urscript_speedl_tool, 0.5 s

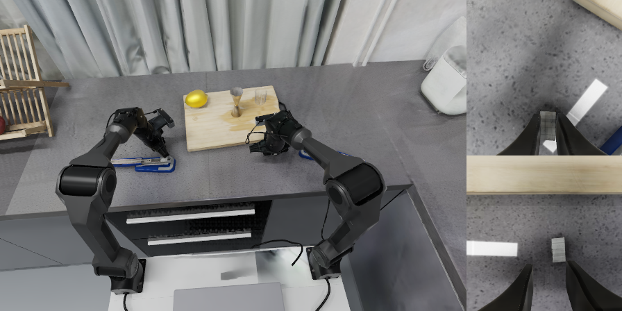R 130 748 518, 5 96 26, 98 -10 16, 28. L -264 767 557, 13 96 25, 65 11 -75, 11. Camera 781, -1 83 56, 100 1 0

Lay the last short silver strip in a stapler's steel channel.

speedl(in_tool([0.000, 0.000, 0.000, 0.01, 0.01, -0.01]), a=5) # right
rq_move(181) # right
speedl(in_tool([0.001, 0.001, 0.000, 0.00, 0.00, 0.00]), a=5) # left
rq_move(255) # left
